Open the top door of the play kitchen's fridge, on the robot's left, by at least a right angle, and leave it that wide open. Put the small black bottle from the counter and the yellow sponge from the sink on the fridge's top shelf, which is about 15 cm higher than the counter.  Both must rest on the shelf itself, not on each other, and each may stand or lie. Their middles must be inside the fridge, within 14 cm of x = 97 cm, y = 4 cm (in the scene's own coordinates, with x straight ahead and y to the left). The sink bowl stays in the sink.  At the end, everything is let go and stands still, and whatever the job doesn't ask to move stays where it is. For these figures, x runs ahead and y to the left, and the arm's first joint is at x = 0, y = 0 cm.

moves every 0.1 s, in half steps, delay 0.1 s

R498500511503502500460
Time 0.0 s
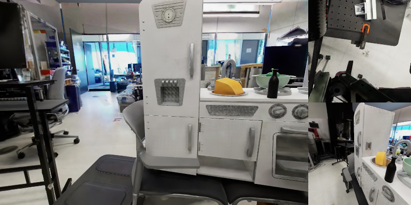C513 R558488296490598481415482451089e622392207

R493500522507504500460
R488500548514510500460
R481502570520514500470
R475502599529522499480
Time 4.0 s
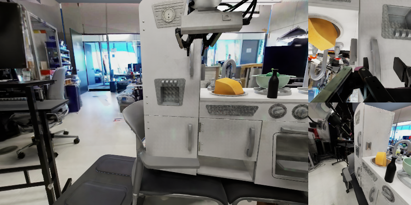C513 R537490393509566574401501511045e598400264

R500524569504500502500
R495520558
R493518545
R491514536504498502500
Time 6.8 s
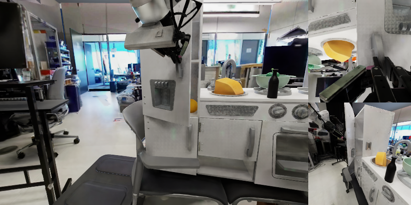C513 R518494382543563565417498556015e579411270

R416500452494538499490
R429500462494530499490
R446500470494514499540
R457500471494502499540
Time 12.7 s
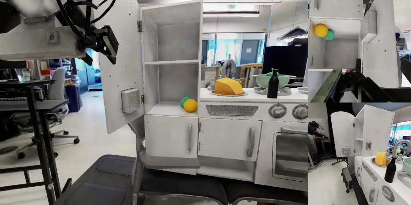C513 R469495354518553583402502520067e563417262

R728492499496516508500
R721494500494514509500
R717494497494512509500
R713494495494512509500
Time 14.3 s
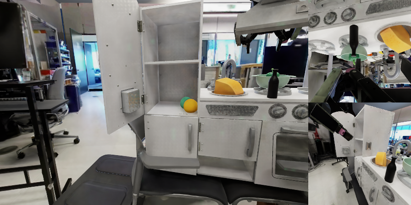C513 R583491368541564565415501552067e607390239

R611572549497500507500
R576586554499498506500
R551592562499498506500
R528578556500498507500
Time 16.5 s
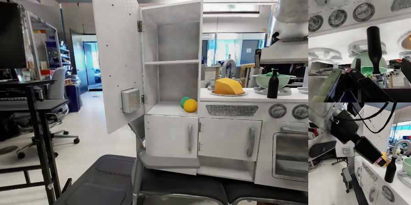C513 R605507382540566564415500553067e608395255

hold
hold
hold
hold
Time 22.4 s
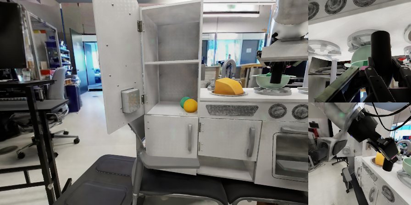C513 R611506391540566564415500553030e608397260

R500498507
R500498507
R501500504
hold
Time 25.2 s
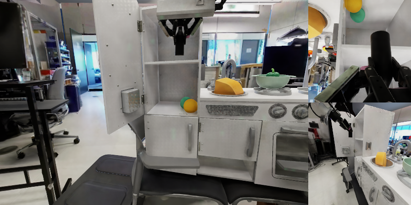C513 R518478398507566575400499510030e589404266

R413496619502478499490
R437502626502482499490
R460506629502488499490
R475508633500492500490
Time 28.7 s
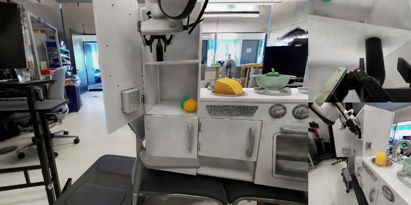C513 R503480423498567575400500498057e580425285

R597486360498494494526
R643504371496490491524
R673516377495486489514
R690524381492482489505
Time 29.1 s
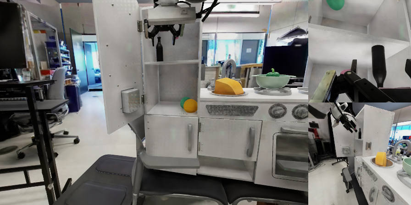C513 R514478410498568574400504494083e587410274

R693528382491478487500
R691532388491476487500
R686536396489476488500
R674546420489476488500
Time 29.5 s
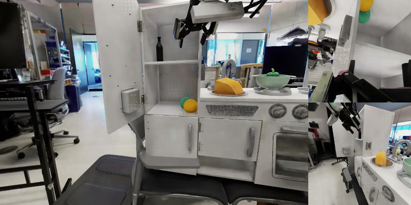C513 R541483400496571570402511483083e599400264

R661552444490478490500
R642562475491480491500
R628568500493480493500
R614572522493480493500
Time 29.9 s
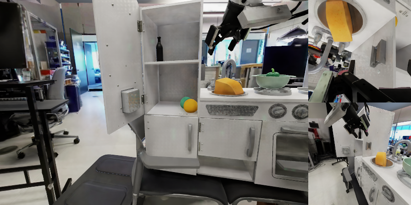C513 R565491397495575566405517473083e606398262

R603576542494482495500
R585572547495482496500
R570562550498484497500
R549542544500488500500
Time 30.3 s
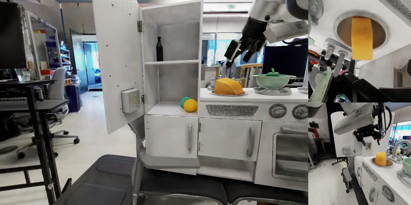C513 R580501402493578562408520465083e611401267

R531528537501492502500
R515512524502494503500
R503502515504496502500
R497496507
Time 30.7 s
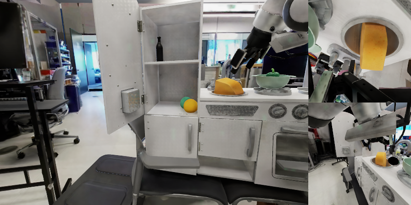C513 R586507407492579560410520461083e615405273

R497494502
R498494501
R498494501
R500496500
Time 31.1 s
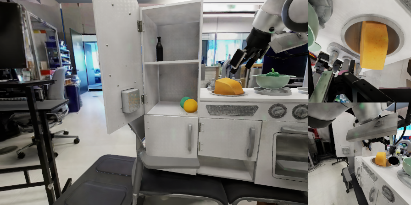C513 R585506407491579561410520461083e615405273

hold
hold
R505502497
R504502495
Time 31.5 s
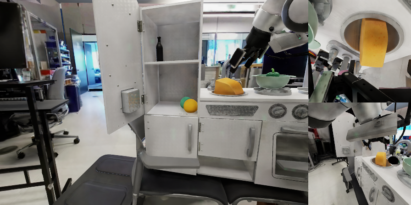C513 R585506408491578562410520461083e615405273

R504502495
R501502494
R499500496
hold
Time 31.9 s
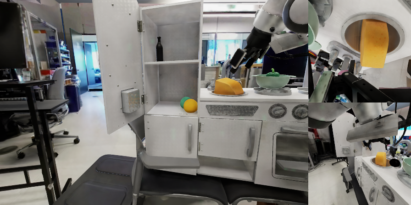C513 R585506408491578562410520461083e615405273

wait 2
R500504503
R499512508
R496528522
R493542535
R487558551
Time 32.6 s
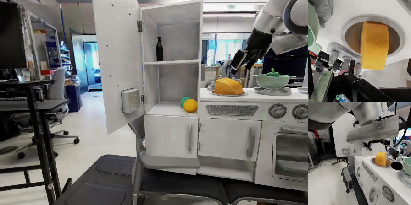C513 R586508407491579561411521460083e615406274

R486566566
R484564570
R486558569
R487546561
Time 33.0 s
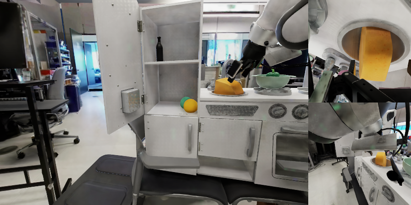C513 R585517412491579561411521459083e614411281

R490534554
R491524546
R492520540
R492520537
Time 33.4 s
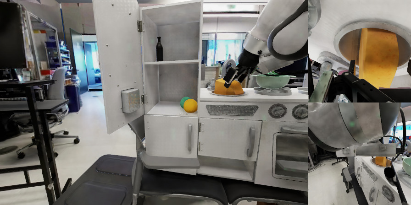C513 R584522417490579561411521459083e613417286

R494520536
R493520535
R493520535
R494516529
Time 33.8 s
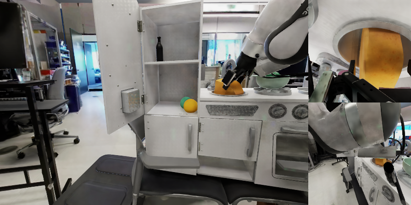C513 R584525420490579561411521459083e613419288

R493510525
R495506521
R497504520
R496504518501504502460
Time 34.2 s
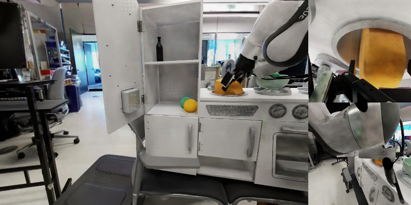C513 R584525421490579561411521459083e612420289

R496504518501504502460
R496504515501504502460
R495504511501502502460
R499502506500502500460
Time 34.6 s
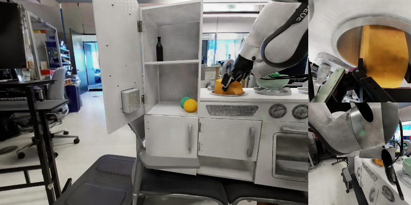C513 R583526422491578562410520461056e612421290

R501502502500500500460
R501502502500500500460
R503502500500500500460
R502500499500500500460
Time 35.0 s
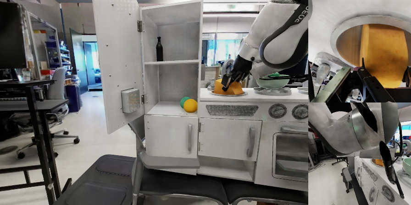C513 R583526423491578562410520461048e612422290

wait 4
R500498500493500497490
R500498500489500495490
R502496499480500492490
R502492499475498489490
R502488496472498488490
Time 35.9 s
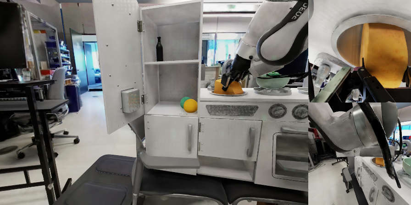C513 R583525423494582557410521461048e612422290

R503488493470498489490
R503482488474496491490
R503478483478496493490
R504466478486496498490
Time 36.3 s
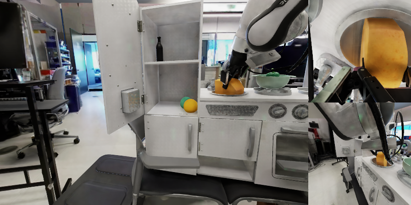C513 R584523423499587549411521460048e613422290

R505456472490496500490
R506438467498494504490
R507424461503494505490
R506418454507494507490
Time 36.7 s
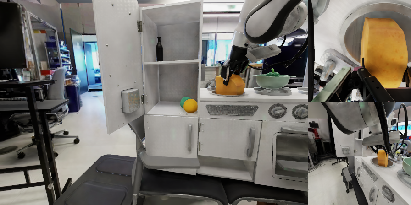C513 R585518424499588548411521460048e614420289

R506418449510494507490
R503432449510494507490
R501444450510494507490
R498466452505494504490
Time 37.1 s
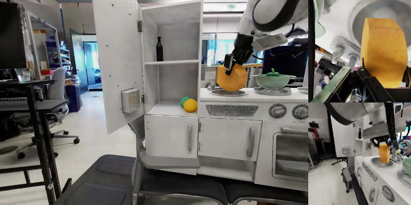C513 R586507423496584554410521461048e615414284

R497482458
R495490462
R496492466
R496492471
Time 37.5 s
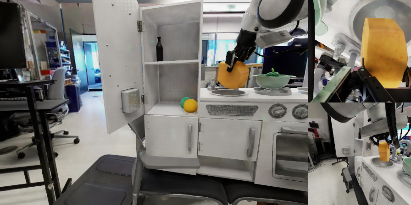C513 R586505421495583556410521461048e616411281

R496492471
R497492472
R499496478
R500498486
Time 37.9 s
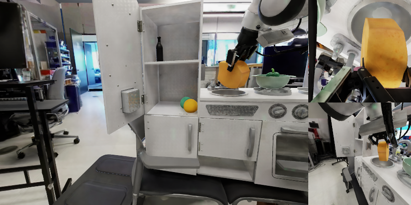C513 R585504419494583555411521460048e616410280

R501502494
hold
R499504506
R499502506
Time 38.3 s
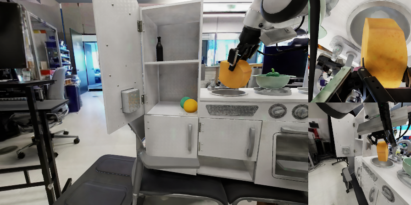C513 R586504417494583555411521459048e616409278

R497502507
R497502507
R497502507
R497502507
R497502507
R497502507
R495496496501504502490
R490488485502506503490
R480474458503510505490
R473462431502516506490
R465442390503524505490
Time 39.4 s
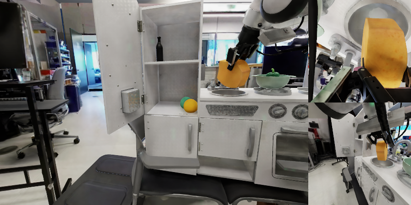C513 R583502415492582556410518461047e614407275

R463424362503530505490
R461412339506534505490
R464406326507534507490
R452408333507538507490
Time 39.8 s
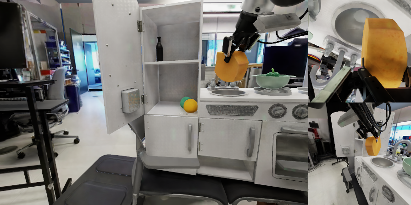C513 R573492400496580559405515473047e609399262

R443412344506542508490
R416422386506544508490
R394430423507544510490
R375440466509544509490
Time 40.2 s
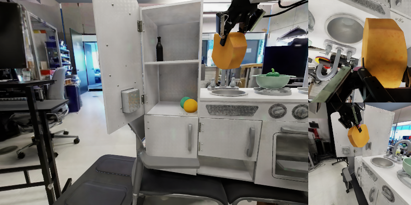C513 R560481383500579562401510488047e606392247

R367448499509542509490
R362448527510542507490
R356452546509542509490
R373462573509538509490
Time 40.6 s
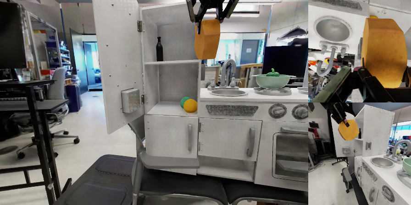C513 R539473379508577564400505506047e601393247

R390470593509534509490
R430484619506528505490
R459492632507522503490
R490498640506516501490
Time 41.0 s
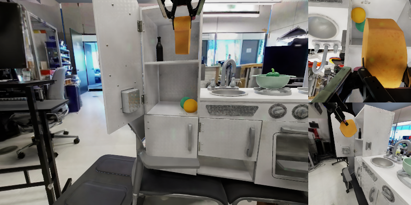C513 R523468388512576564402500519047e595399260

R508502639506514498490
R518502635505510497490
R521500630504506495490
R520498624503504493490
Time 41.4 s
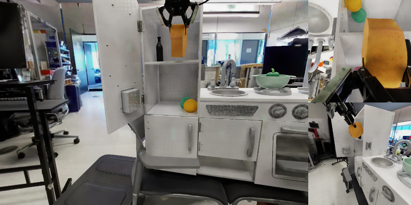C513 R524470408513575564403497523047e590409274

R519498616503504493490
R516502594501504494490
R511508573501504494490
R507512551499504496490
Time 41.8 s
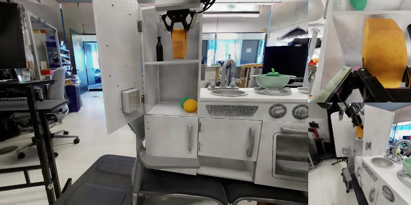C513 R526470421514575565403498523047e588417282

R504514537499504496490
R503506522499504496490
R504500512499506496490
R503498505499506496532
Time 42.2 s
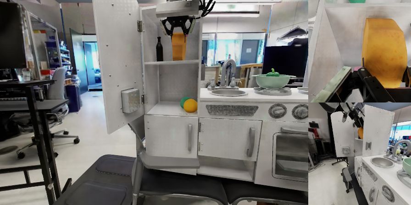C513 R527473426513575565403497523047e587422286

R504498502499504496532
R506498501498504494532
R506498501498504494524
R504496502499504496514
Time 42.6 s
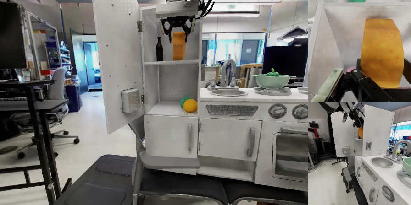C513 R527473427514575565403498524069e586423286

R501498502500502497505
hold
hold
R504500502
